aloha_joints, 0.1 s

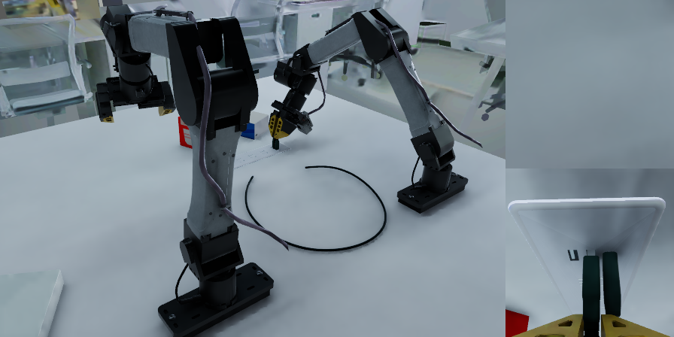R joints 7 128 95 -52 -35 99, 426 -161 47, 1 58 -81, -100 1 0, 7. L joints -2 82 76 -50 8 11, 365 274 233, 56 -15 -82, -27 -96 0, 94. Camera -492 598 589, 71 -52 -48, -59 -81 0
[-0.036, 1.425, 1.331, -0.880, 0.142, 0.194, 1.00, 0.115, 2.234, 1.657, -0.902, -0.608, 1.723, 0.07]

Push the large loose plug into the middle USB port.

[-0.036, 1.425, 1.331, -0.880, 0.142, 0.194, 1.00, 0.113, 2.231, 1.658, -0.911, -0.610, 1.715, 0.00]
